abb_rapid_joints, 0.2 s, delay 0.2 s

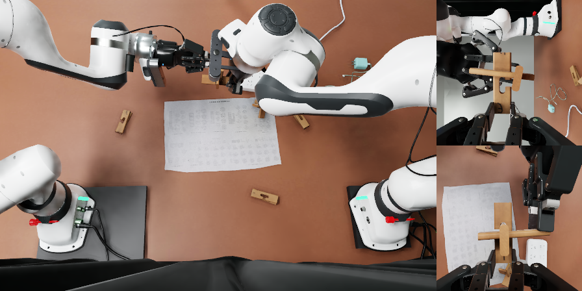R joints 11 -4 48 -125 -2 139 -27, 319 -20 299, 20 21 -96, 98 -6 19, 27. L joints 32 26 -68 -132 -96 121 -121, 375 29 313, -17 -99 0, 0 0 -100, 27. Camera -165 29 1102, 33 -1 -94, -1 -100 1
T_ROB_R: MoveAbsJ [10.5,-3.8,47.8,-124.9,-1.9,139.0,-27.3], vmax, fine, tool0;
T_ROB_R: g_MoveTo 26.8;
T_ROB_L: MoveAbsJ [31.9,25.6,-67.5,-131.8,-96.4,120.5,-121.4], vmax, fine, tool0;
T_ROB_L: g_MoveTo 26.7;

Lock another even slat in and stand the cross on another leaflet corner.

T_ROB_R: MoveAbsJ [10.8,-3.7,47.4,-124.8,-1.7,138.7,-27.4], vmax, fine, tool0;
T_ROB_R: g_MoveTo 0.0;
T_ROB_L: MoveAbsJ [31.7,25.9,-67.4,-131.6,-96.5,120.6,-121.4], vmax, fine, tool0;
T_ROB_L: g_MoveTo 0.0;
